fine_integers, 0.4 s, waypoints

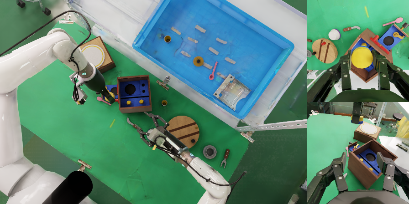R 404 -22 280, 9 91 -41, 99 -2 16, 62. L 398 146 269, -5 -30 -95, 20 93 -31, 41. Camera 329 -141 1539, 13 10 -99, 60 -80 0
40351,-2183,27971,-14914,-16182,-11313,6221,39791,14628,26944,-3228,-30671,4861,4120

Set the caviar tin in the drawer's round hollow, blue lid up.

40591,-10,27971,-13660,-17040,-11417,6205,40172,9789,27961,-1721,-30584,6020,2908
